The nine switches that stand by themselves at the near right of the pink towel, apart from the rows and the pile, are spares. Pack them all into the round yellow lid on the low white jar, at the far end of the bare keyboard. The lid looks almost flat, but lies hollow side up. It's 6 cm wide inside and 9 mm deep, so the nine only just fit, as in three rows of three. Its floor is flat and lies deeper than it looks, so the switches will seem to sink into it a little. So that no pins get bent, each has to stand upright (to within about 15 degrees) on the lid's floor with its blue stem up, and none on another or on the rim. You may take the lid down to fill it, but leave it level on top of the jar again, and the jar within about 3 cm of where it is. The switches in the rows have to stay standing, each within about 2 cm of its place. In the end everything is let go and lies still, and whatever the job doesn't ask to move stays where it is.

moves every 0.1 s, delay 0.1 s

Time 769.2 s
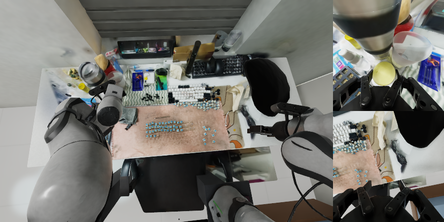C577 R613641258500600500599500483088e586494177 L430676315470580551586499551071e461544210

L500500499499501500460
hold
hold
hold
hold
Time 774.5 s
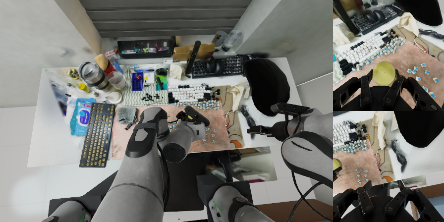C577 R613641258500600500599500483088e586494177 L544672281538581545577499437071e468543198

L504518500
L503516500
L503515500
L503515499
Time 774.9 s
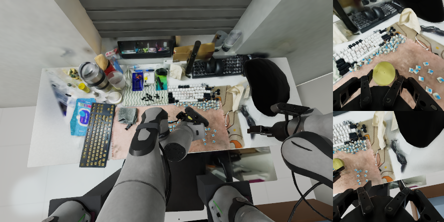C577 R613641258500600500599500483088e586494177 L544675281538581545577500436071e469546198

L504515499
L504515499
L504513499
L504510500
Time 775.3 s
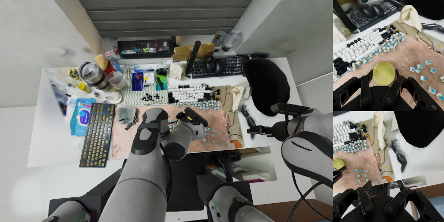C577 R613641258500600500599500483088e586494177 L544677281537581545576501436071e470548199

L504508500
L504506500
L503506499
L503506499
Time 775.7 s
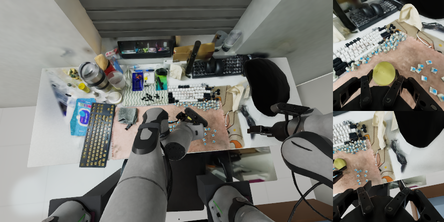C577 R613641258500600500599500483088e586494177 L544678281538581545576501435071e470549199

L503505499
L502504499
L502502498
L501501498
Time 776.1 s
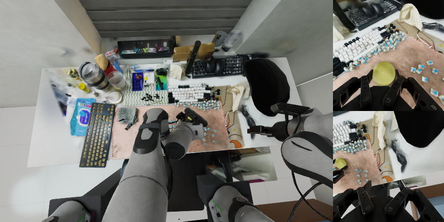C577 R613641258500600500599500483088e586494177 L545679281538581545577500436071e471550199

hold
L498501499
L498501500
L498501500
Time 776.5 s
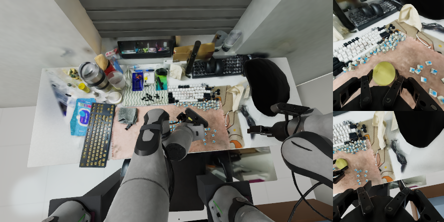C577 R613641258500600500599500483088e586494177 L546679280538580546577500436071e471550198

L498501500
L498501500
L498501500
L498501500
L498501500
L498501500
L498501500
L498501500
L498501500
L498501500
L498501500
L498500500500500500518
L498498500500500500518
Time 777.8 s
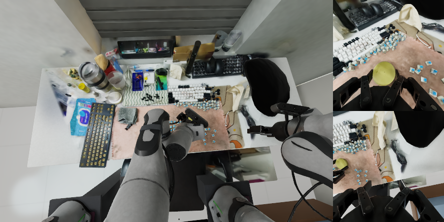C577 R613641258500600500599500483088e586494177 L546679280538580546577500436071e471550198

L498498500500500500518
L499496500500500500512
L499487497
L498479493
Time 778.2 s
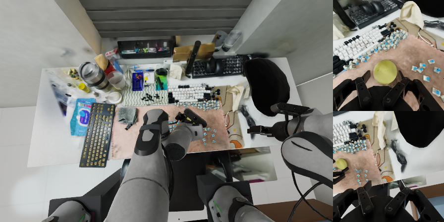C577 R613641258500600500599500483088e586494177 L544681280537581546577501436088e471550197

L490468487
L482458481
L484460482
R496504499500498500460 L475463483498499498500
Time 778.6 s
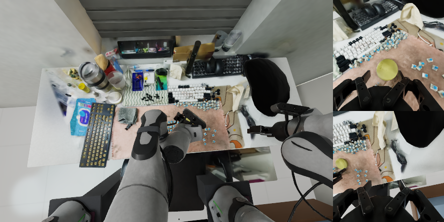C577 R613641258500600500599500483088e586494177 L540675279536581547577502437088e470546195

R492507498500496500460 L466467485497499498500
R488510497500495500460 L459469486497499499500
R480516497500491500460 L454469486496499500500e478460494
R474521498501488500462 L453469485496500501500e474458496
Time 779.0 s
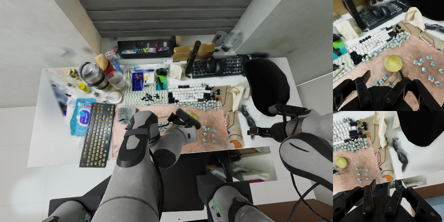C577 R610642256500600499599500486054e586494178 L529670278534582546579502439088e467537193

R470525498501486500473 L454469484495499501500
R476521500501489500483 L469474484495500499500
R476523500501489500494 L469476483495500499500
R475524500502489500500 L466476484494500500500
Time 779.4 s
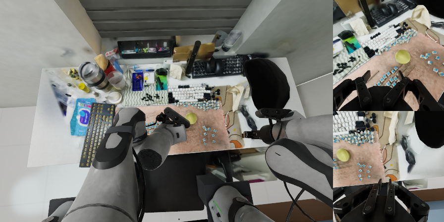C577 R603647254500600498600500497027e586494181 L517666276530584545581502442088e462529193

R470527499502487500500 L460475486494499500500
R476523500502490500500 L469476488495500500500
R475524499501490501500 L467475488495499500500
R474525499500489501500 L465474487495500501500
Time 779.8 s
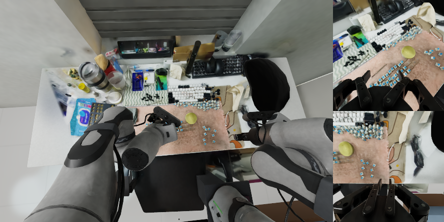C577 R595653253500600499600500508027e585495187 L506662276527586542583501444088e455523195

R471527499499488501500 L461474486495500502500
R477523500500490500500 L471476487496500501500
R478523500500491500500 L473476487496501500500
R480522500501491500500 L476478486496502500500
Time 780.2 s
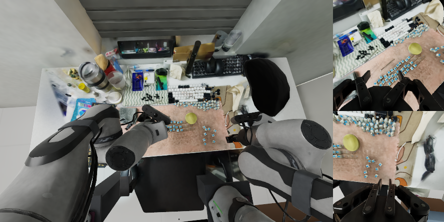C577 R588658251499600497598501518027e583496194 L494659275523588540585501448088e448517196

R481521500501491500500 L477479486496502500500
R483520499501492499500 L480479488497502500500
R486518499501493499500 L484480489498503500500
R490515500501495499500 L491481490498504500500
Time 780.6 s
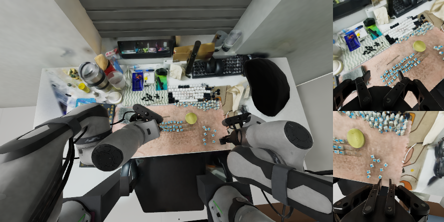C577 R582663250499600497597502526027e580497200 L486657274521590538587501451088e441512197

R492513501501496500500 L494483490498505500500
R493511502502496500500 L495484491499505500500
R493511503502496500500 L494483493500504499500
R495511503502496499500 L495484493500504499500
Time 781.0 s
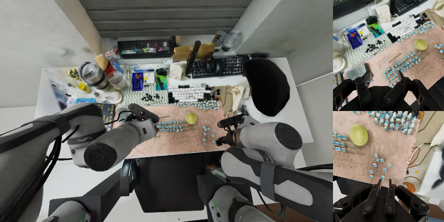C577 R579665250499600496595502530027e579498204 L483656273520591536587500451088e436510198

R495511503502496499500 L495484492500504500500
R496510503502497499500 L495485493500505500500
R497509503 L498485494500505500500
R498507504 L501486494500505499500
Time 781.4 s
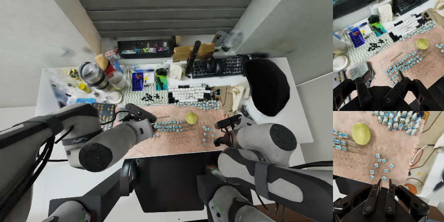C577 R578666249500600497595501532027e578499206 L481655273519591536588500452088e434509198

R499506504 L503486495501505499500
R500505504 L504487495501505499500
R500505505 L505487494501506499500
R500505503 L505487494501506499500
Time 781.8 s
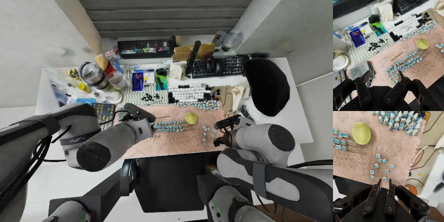C577 R578667250500600498595501533027e578499207 L481654272520591535587500451088e433508198

R500504502 L503488496501504499500
R500502502 L501491498
L500496498
L499500499
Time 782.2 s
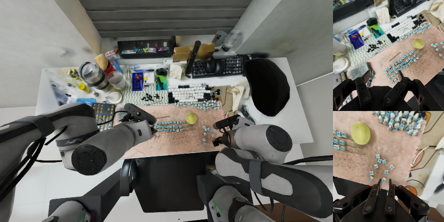C577 R578668250500600498594500533027e577500209 L482651271522591535585500448088e431507197

L500502499
L500503501
L500502501
L501502501
L501502501
L501502501
L501502501
L501502501
L501502501
L501502501
L501502502
L502501502
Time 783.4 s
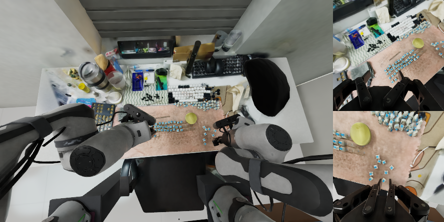C577 R578668250500600498594500533027e577500209 L481652271522591535585500448088e430506197

L502500502
L502499502
L502499502
hold
hold
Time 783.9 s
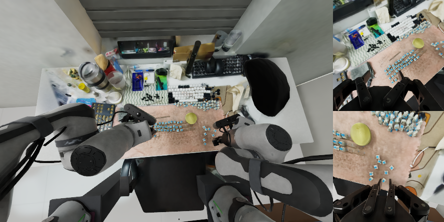C577 R578668251500600498594500533027e577500209 L482651271522591535585500448088e430506197

hold
R500500498
hold
hold
hold
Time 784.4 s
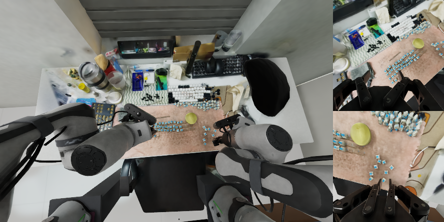C577 R578668250500600498594500533027e577500209 L482651271522591535585500448088e430507197

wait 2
R493501503500498500500
R487502506500496500500
R477504511500492501500
R472505515501489501500
R471506516501489500500
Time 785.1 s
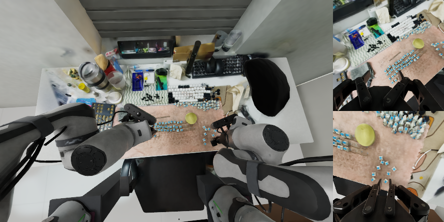C577 R573667252500600499592500538027e576500209 L482651271522591535586500448088e430507197

R478508513500491500500
R482513511499492500500
R488516509499493500500
R490518509499494500500
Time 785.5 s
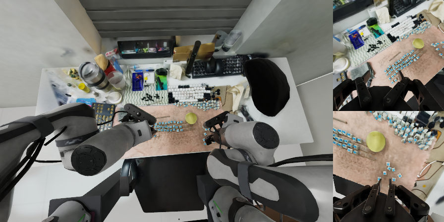C577 R567667254499600500589500546027e573501210 L482651271522591535586500448088e430507197

R491517508499494500500
R493518508500496500500
R495518508500497500500
R497517507
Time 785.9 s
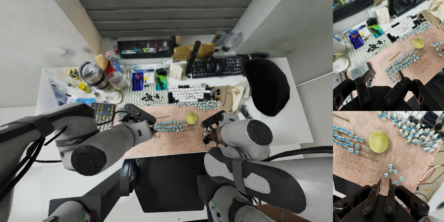C577 R565670255500600499588501548027e572502213 L482651271522591535586500448088e430507197

R497517507
R498517507
R498515506
R498513506
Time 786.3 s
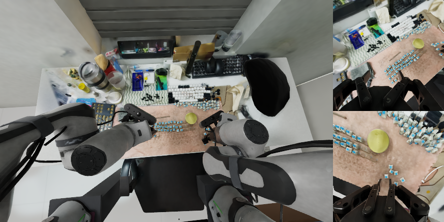C577 R565672255500600499587501549027e572504216 L482651271522591535586500448088e430507197

R498511506
R498510507
R498509507
R499508505
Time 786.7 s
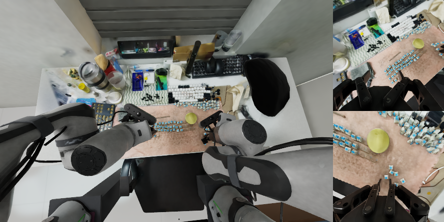C577 R565673255500600499587501550027e572505218 L482651271522591535586500448088e430507197

R499507503
R499504502
hold
hold
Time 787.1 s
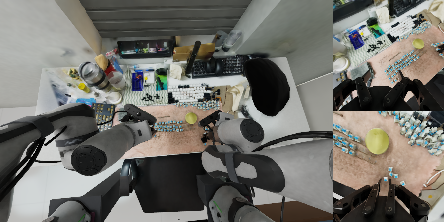C577 R565675256500600499586501550027e572507221 L482651271522591535586500448088e430507197

R499498500
R500497499
R500497499
R500497499
R500497499
R500497499
R500497499
R500498499
R500498498
R500498498
R500499497
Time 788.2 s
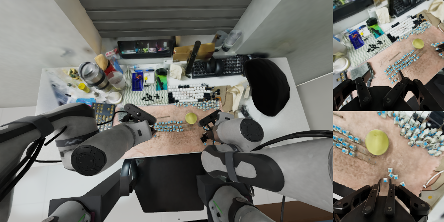C577 R565675257499600500587501550027e572507221 L482651271522591535585500448088e430507197

R500499498
hold
hold
hold
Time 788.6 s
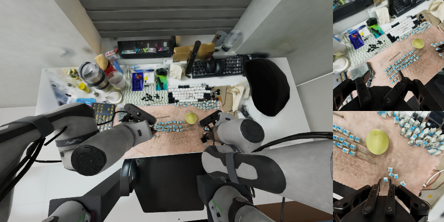C577 R565675256499600500587501550027e572506220 L482651271522591535585500448088e430507197

hold
R500500500500500500474
R500500500500500500474
R500500500500500500477
R500500500500500500487
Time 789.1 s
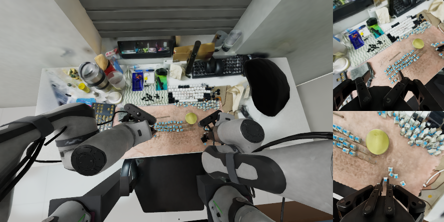C577 R565675256499600500587501550005e572506220 L482651271522591535585500448088e430507197

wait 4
R500500500
R500500500
hold
R500493500
R500485500
R493479505
R488474511
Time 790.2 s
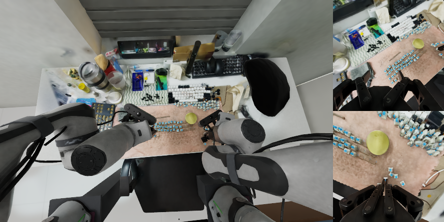C577 R564673257499600500587501550005e572505217 L482651271522591535585500448088e430507197

R478478520
R472485528
R468492534
R475498529
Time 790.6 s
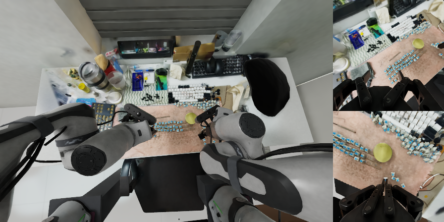C577 R557666263499600501587500550005e570502212 L482651271522591535586500448088e430507197

R476502531
R475505533
R473507535
R478509530
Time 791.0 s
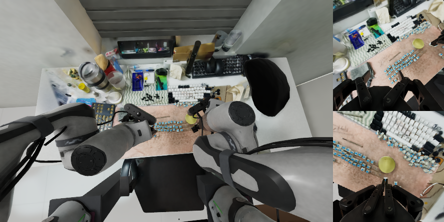C577 R548664271498600502587501550005e568503212 L482651271522591535586500448088e430507197

R481514526
R484517523
R490517518
R494518513
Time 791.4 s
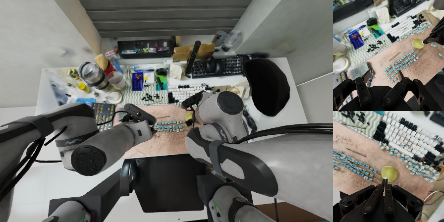C577 R542665277498600501587501550005e565505215 L482651271522591535586500448088e430507197

R498519508
R500520506
R501521505
R500521506
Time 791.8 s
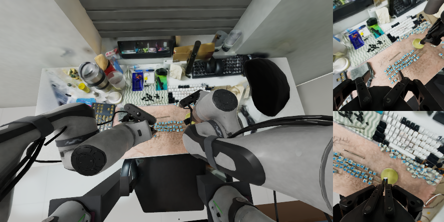C577 R542667277499600500587501550005e563507218 L482651271522591535586500448088e430507197

R500521507
R497518508
R494515508
R492512508
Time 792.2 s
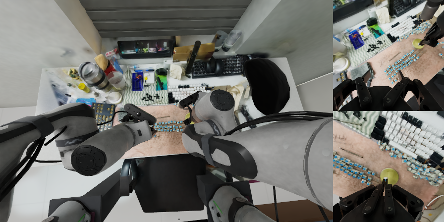C577 R542670277500600499587501550005e562508220 L482651271522591535586500448088e430507197

R491511508
R491510508
R491511507
R493511506
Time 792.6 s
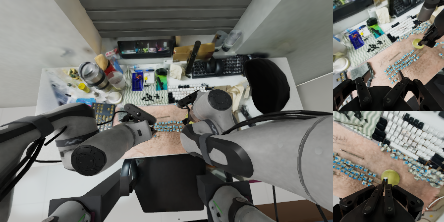C577 R540670278499600499587501550005e562509221 L482651271522591535586500448088e430507197

R495512506
R497512506
R497511506
R497511506
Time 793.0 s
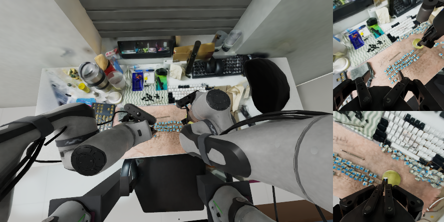C577 R540670278500600499587501550005e561509221 L482651271522591535586500448088e430507197

R497511506
R498510505
R498508504
R499504502
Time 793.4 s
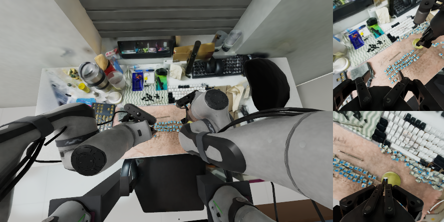C577 R540673279500600499587501550005e560510223 L482651271522591535586500448088e430507197

hold
hold
hold
hold
R500497499500500500514
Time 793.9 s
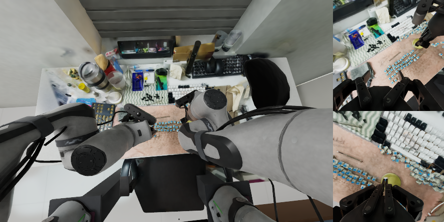C577 R539673279500600500587500550005e560511224 L482651271522591535586500448088e430507197

R500496499500500500514
R500490499500500500514
R500485499
R500480499
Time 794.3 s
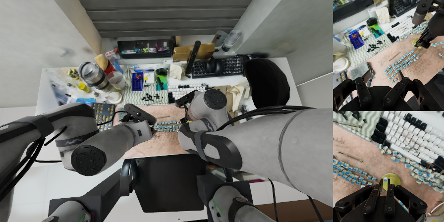C577 R539673280500600500587500550019e560511223 L482651271522591535586500448088e430507197

R500477499
R511480490
R523484481498502499500
R536489471498504499500
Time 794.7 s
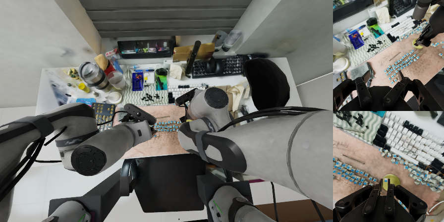C577 R539670280499600501587500549019e561509222 L482651271522591535586500448088e430507197

R544491466498505499500
R547492466499506500500
R547491467500506500508
R546491467501506501508
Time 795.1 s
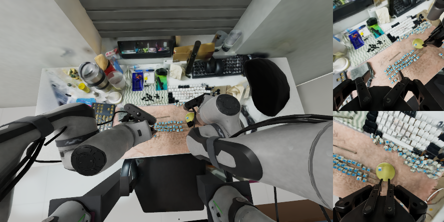C577 R551671272500600499590500543021e565507220 L482651271522591535586500448088e430507197

R546491467501505501506
R533490474
R532491474501502501500
R531491474501503501500
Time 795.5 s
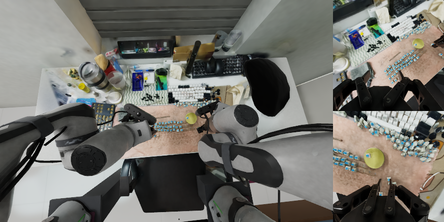C577 R562671265501600499593500537027e570505218 L482651271522591535586500448088e430507197

R533492473501503501500
R530492476
R526493480
R521495483
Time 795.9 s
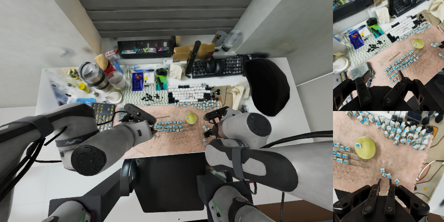C577 R571672259500600499594500533027e574504217 L482651271522591535586500448088e430507197

R518496485
R516496486
R513496489
R509499492
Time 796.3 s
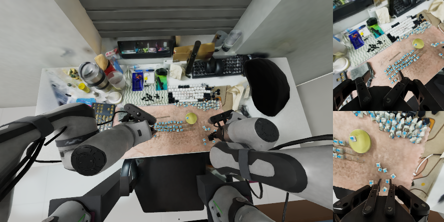C577 R575672256500600499595500533027e576504218 L482651271522591535586500448088e430507197

R506501494
R504504495
R504506495
R504508495
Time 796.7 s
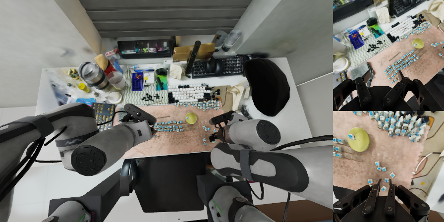C577 R575673255500600500594500533027e577505219 L482651271522591535586500448088e430507197

R504506496
R504504497
R504501499
R504500500
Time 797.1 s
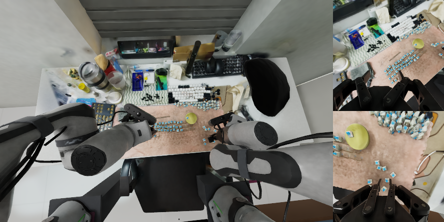C577 R575675254500600500594500533027e577506221 L482651271522591535586500448088e430507197

R504499500
R505499500
R504499500
R503499500
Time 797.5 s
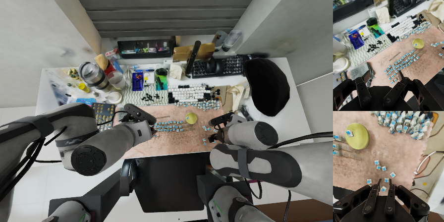C577 R576675255500600500594500534027e578506221 L482651271522591535586500448088e430507197

hold
hold
hold
hold
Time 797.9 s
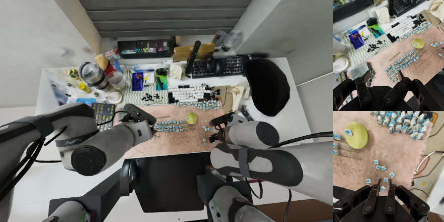C577 R576675255500600500594501535027e578506221 L482651271522591535586500448088e430507197

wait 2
R500499499500501500473
R500499499500501500473
R500499499500501500476
R500499500500501500487
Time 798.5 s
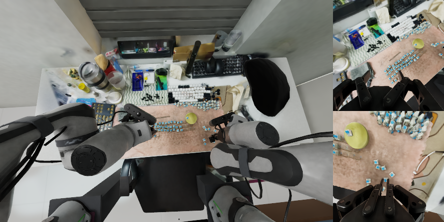C577 R576675255500600500594500534003e578506221 L482651271522591535586500448088e430507197

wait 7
R499492499
R499484499
R494478503500499500497
R488473508500497500497
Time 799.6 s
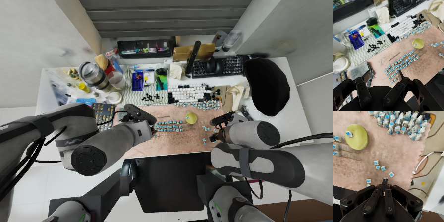C577 R576673255499600500594500534003e577505218 L482651271522591535585500448088e430507197

R478477516500495500497
R469483523499494500497
R464490529499493500497
R474496523499494499497
